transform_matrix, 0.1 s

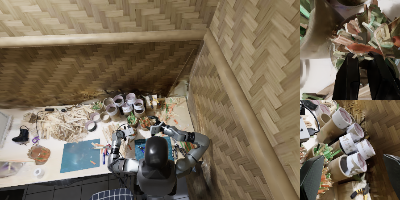R 274 68 326, 43 85 -30, 69 -9 72, 67. L 291 216 62, 48 -43 -76, -86 -39 -32, 10. Camera -120 36 1208, 54 3 -84, 7 -100 1
right matrix: -0.586 0.688 0.428 0.274 0.516 -0.091 0.852 0.068 0.625 0.720 -0.301 0.326; gripper: 0.067
left matrix: 0.156 -0.863 0.480 0.291 -0.816 -0.386 -0.430 0.216 0.557 -0.325 -0.765 0.062; gripper: 0.010

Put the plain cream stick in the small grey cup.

right matrix: -0.587 0.687 0.428 0.273 0.516 -0.091 0.852 0.068 0.624 0.721 -0.301 0.326; gripper: 0.068
left matrix: 0.157 -0.864 0.479 0.290 -0.815 -0.387 -0.431 0.216 0.557 -0.323 -0.765 0.062; gripper: 0.023
